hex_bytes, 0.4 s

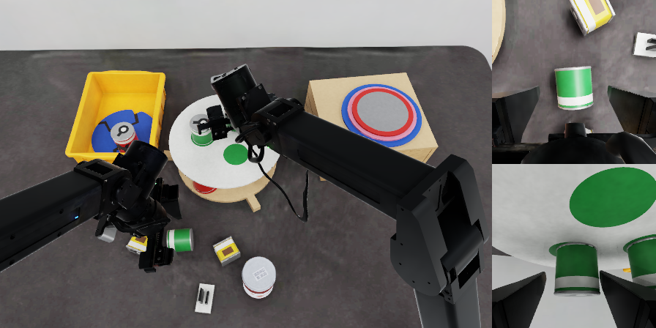R -21 605 477, -18 71 68, -97 0 -26, 56. L -135 692 254, 31 95 0, 1 0 -100, 76. Camera 734, -1 86 51, 100 1 0

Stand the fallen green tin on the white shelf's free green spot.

8008008008008008005D27F0806894800800800221
